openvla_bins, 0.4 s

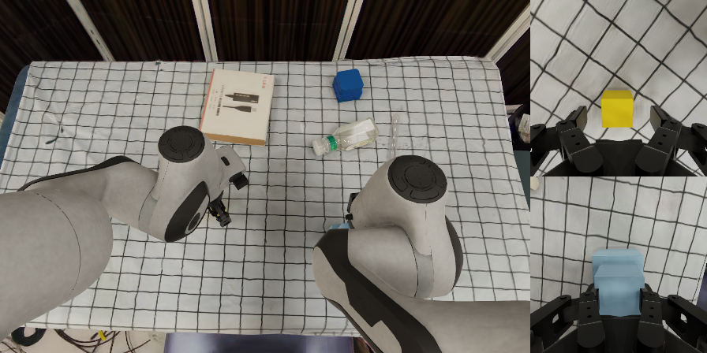R 186 122 723, 1 37 93, 12 92 -37, 37. L -122 69 826, 1 36 93, 57 77 -30, 72. Camera 831, -1 -36 -93

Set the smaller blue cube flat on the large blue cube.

128 127 125 129 128 128 255 128 128 128 128 128 128 96
